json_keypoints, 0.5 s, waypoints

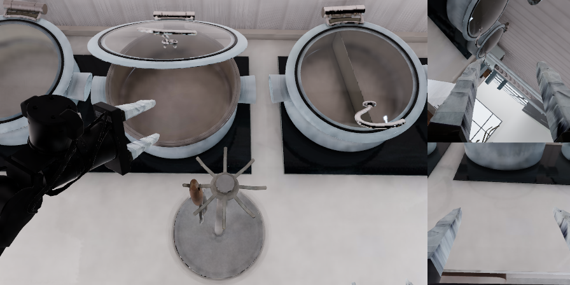R 128 -329 142, 99 1 -15, 1 -100 3, 101. L 371 104 360, 61 -64 -47, 64 6 76, 54. Camera 109 -8 945, 37 1 -93, 3 -100 0
{"right": {"points": [9.3, -330.4, 159.9, 127.1, -268.8, 139.7, 128.8, -389.7, 143.8]}, "left": {"points": [297.4, 180.4, 415.5, 395.0, 106.2, 387.8, 347.1, 101.4, 331.3]}}

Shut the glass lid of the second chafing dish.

{"right": {"points": [9.3, -330.4, 159.9, 127.1, -269.0, 139.7, 128.8, -389.9, 143.8]}, "left": {"points": [340.2, 177.6, 424.0, 457.7, 136.0, 440.5, 443.6, 134.8, 366.7]}}
